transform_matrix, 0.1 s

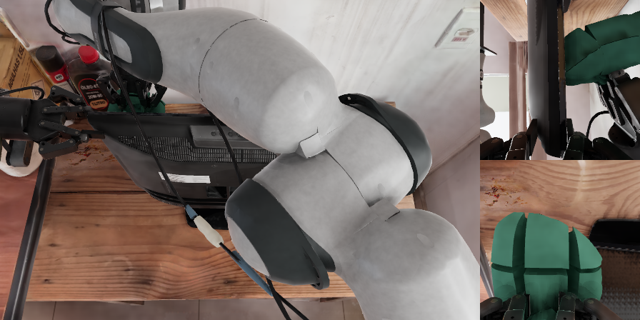R 524 198 290, -38 14 -92, -3 -99 -14, 30. L 450 234 379, 1 -98 -20, 100 1 3, 37. Camera 120 -20 975, 40 0 -92, -1 -100 0
right matrix: 0.925 -0.029 -0.379 0.524 0.025 -0.990 0.137 0.198 -0.379 -0.137 -0.915 0.290; gripper: 0.030
left matrix: 0.024 1.000 0.012 0.450 0.205 0.007 -0.979 0.234 -0.979 0.026 -0.204 0.379; gripper: 0.037

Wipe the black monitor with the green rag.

right matrix: 0.917 -0.032 -0.397 0.523 0.044 -0.982 0.182 0.215 -0.396 -0.184 -0.900 0.239; gripper: 0.000
left matrix: 0.026 1.000 0.011 0.450 0.205 0.006 -0.979 0.233 -0.978 0.028 -0.205 0.380; gripper: 0.000
